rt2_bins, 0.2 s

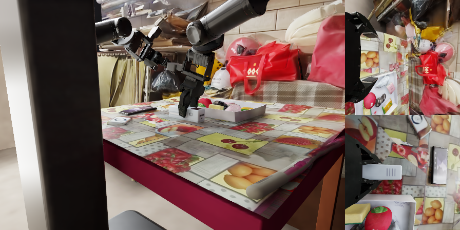R 308 -27 26, 1 26 -97, 100 -1 1, 43. L 461 222 179, 80 -14 -58, -15 -99 3, 107. Camera -368 -541 203, 74 64 -21, 66 -75 0

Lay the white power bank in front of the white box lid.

0 129 128 127 128 128 128 255 128 128 128 128 128 128 0
